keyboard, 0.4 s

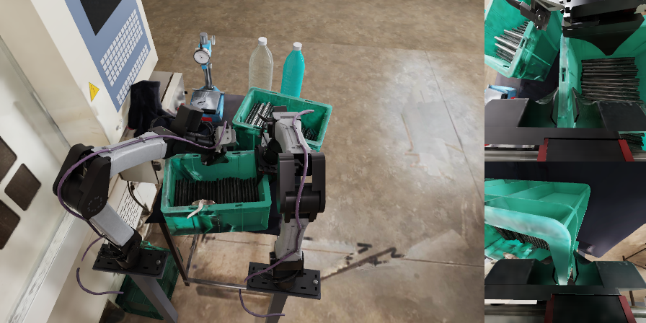R 58 850 580, -32 95 3, 94 32 7, 24. L -52 813 658, 80 55 22, 9 25 -96, 25. Camera 956, 0 79 62, 100 0 0

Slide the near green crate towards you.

R> d8 w1 e1 x24 L> d7 w4 x25
